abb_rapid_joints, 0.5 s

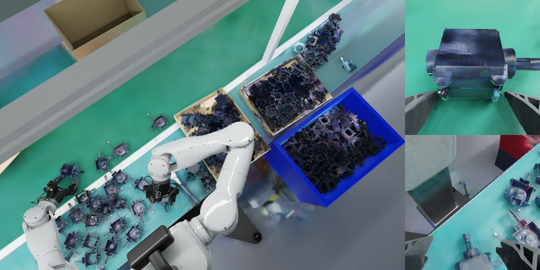R joints -15 -31 1 -128 29 14 69, 180 -45 165, -44 44 -79, 71 70 0, 69. L joints 42 -47 -32 -46 -40 6 -43, 594 278 16, 56 -55 -62, -70 -71 0, 70. Camera 61 -172 1260, 22 -18 -96, -62 -78 0
T_ROB_R: MoveAbsJ [-15.0,-30.7,1.0,-128.3,29.0,14.3,69.3], vmax, fine, tool0;
T_ROB_R: g_MoveTo 69.4;
T_ROB_L: MoveAbsJ [42.2,-46.5,-31.9,-45.6,-40.1,5.7,-43.4], vmax, fine, tool0;
T_ROB_L: g_MoveTo 69.8;

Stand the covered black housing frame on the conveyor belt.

T_ROB_R: g_MoveTo 69.6;
T_ROB_L: MoveAbsJ [45.5,-33.3,-35.0,-62.1,-44.6,11.4,-43.0], vmax, fine, tool0;
